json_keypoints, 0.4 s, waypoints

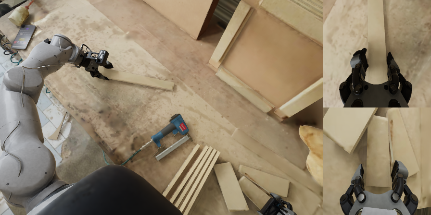R 412 -374 26, 14 57 -81, 99 -4 14, 83. L 404 539 22, 39 -60 -70, -88 -47 -9, 53. Camera 205 4 915, 25 22 -94, 66 -75 0
{"right": {"points": [395.7, -441.8, 123.5, 360.9, -372.0, 18.7, 462.9, -375.7, 33.2]}, "left": {"points": [357.2, 610.6, 105.7, 371.9, 521.8, 18.3, 436.0, 556.0, 24.8]}}

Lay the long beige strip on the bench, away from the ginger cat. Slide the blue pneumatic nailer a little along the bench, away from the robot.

{"right": {"points": [394.4, -441.1, 119.8, 360.2, -371.2, 14.6, 462.9, -375.8, 29.5]}, "left": {"points": [357.4, 610.1, 104.1, 389.1, 531.3, 17.7, 417.5, 546.4, 20.5]}}
